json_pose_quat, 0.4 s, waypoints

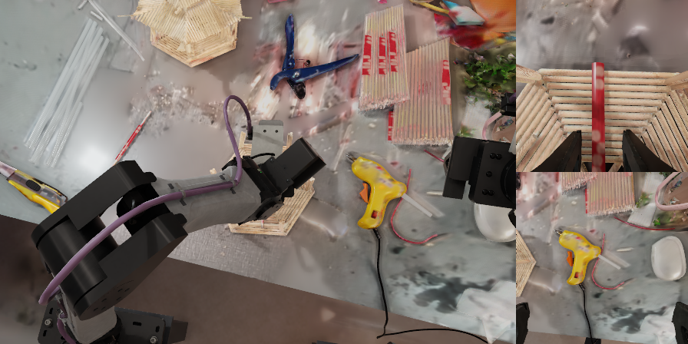R 274 -271 311, 44 2 -90, 1 -100 -2, 90. L 330 11 23, 52 8 -85, 14 -99 0, 25. Camera 57 -20 835, 31 5 -95, 15 -99 0
{"right": {"position": [0.274, -0.271, 0.311], "rotation": [0.011, -0.974, -0.004, -0.226], "gripper": 0.090}, "left": {"position": [0.330, 0.011, 0.023], "rotation": [0.021, -0.959, -0.066, -0.274], "gripper": 0.025}}

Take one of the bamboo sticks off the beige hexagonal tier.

{"left": {"position": [0.328, 0.012, 0.023], "rotation": [0.023, -0.963, -0.063, -0.262], "gripper": 0.021}}
